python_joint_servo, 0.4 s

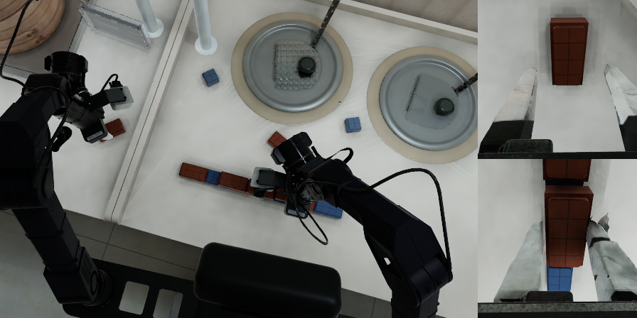R joints 46 120 -85 43 0 -43, 270 -61 50, 1 14 -99, 100 -6 0, 31. L joints 15 113 -77 42 -10 67, 342 392 51, 9 -10 -99, -80 -59 -1, 54. Camera 121 28 967, 22 4 -97, 20 -98 0
right.servo_j([0.796, 2.091, -1.477, 0.749, -0.007, -0.748])
right.gripper.move(0.031)
left.servo_j([0.262, 1.974, -1.338, 0.741, -0.170, 1.177])
left.gripper.move(0.054)

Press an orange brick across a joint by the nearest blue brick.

right.servo_j([0.808, 2.106, -1.465, 0.728, -0.017, -0.728])
right.gripper.move(0.019)
left.servo_j([0.251, 2.025, -1.271, 0.637, -0.172, 1.167])
left.gripper.move(0.048)
